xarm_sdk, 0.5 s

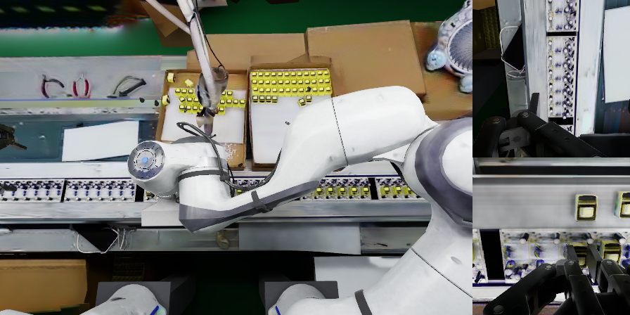R 319 104 -6, 0 0 -100, -1 100 0, 17. L 338 433 201, 0 0 -100, 100 0 0, 88. Camera 191 -54 762, 29 1 -96, 0 -100 -1
right.set_servo_cartesian([318.9, 103.9, -6.3, -179.9, 0.1, -179.7])
right.set_gripper_position(162)
left.set_servo_cartesian([337.9, 432.6, 200.8, -179.8, -0.1, 90.3])
left.set_gripper_position(849)

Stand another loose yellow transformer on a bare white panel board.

right.set_servo_cartesian([320.8, 103.8, -6.7, -179.9, 0.6, -179.5])
right.set_gripper_position(30)
left.set_servo_cartesian([338.0, 432.6, 200.8, -179.8, -0.1, 90.2])
left.set_gripper_position(850)
